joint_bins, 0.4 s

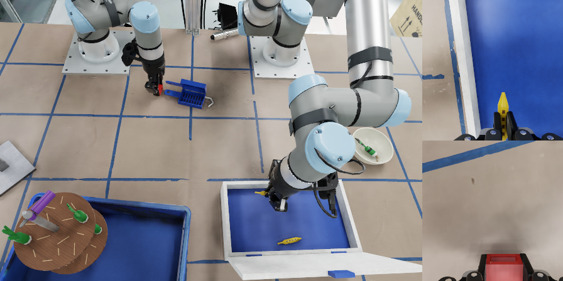R joints 116 -98 149 -142 -90 131, 202 -124 20, 0 0 -100, -97 26 0, 39. L joints -90 -118 -85 -71 85 -86, 639 212 122, -8 -7 -99, 99 -8 -7, 10. Camera 878 10 813, -50 6 -86, 2 100 6

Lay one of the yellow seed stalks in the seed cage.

128 128 128 128 128 128 0 100 128 120 102 122 113 0
